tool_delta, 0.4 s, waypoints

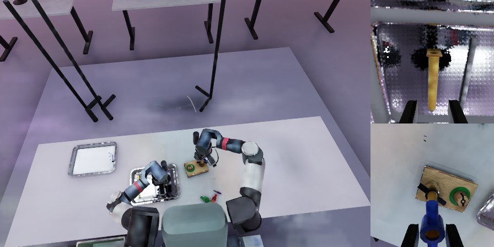R 88 1222 505, 1 100 -1, -81 0 -59, 29. L -191 1355 372, 0 100 0, -98 0 -18, 32. Camera 1422, -2 85 53, 100 2 0

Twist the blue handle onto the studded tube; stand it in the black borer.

R499500517500500500471 L500500500500500500499
